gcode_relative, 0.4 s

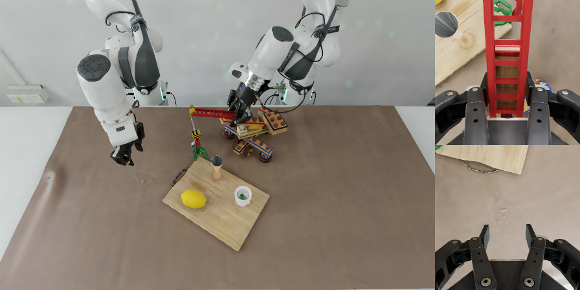R 590 -306 219, 0 0 -100, 94 -35 0, 56. L 423 11 200, 13 -38 -92, -94 -33 0, 41. Camera 1043 -50 897, -59 1 -81, 1 100 1

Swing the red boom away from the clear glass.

T1 G91 G1 X0.0 Y0.0 Z0.0 A0.0 B0.0 C0.0 S56.0
T2 G91 G1 X0.1 Y0.4 Z0.6 A-0.2 B-0.2 C0.2 S74.3
